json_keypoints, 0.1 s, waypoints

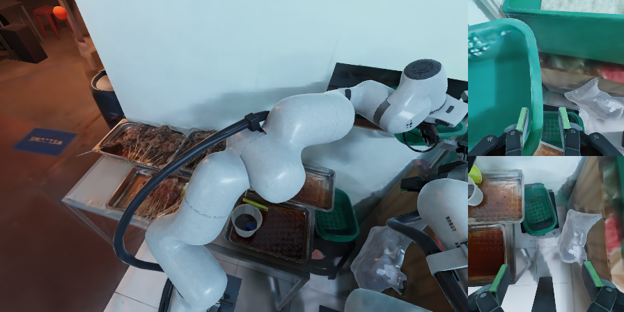R 348 -322 484, 46 0 -89, -2 -100 -1, 91. L 571 -367 514, 32 -53 -79, -94 -26 -21, 43. Camera -154 82 1055, 63 19 -75, 29 -96 0
{"right": {"points": [293.1, -322.1, 590.9, 349.6, -266.7, 485.1, 347.1, -377.1, 483.6]}, "left": {"points": [532.5, -303.9, 608.7, 541.3, -375.7, 507.9, 600.8, -359.0, 521.0]}}

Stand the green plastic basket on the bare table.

{"left": {"points": [549.3, -321.5, 596.7, 568.4, -392.8, 499.5, 610.6, -380.8, 509.4]}}
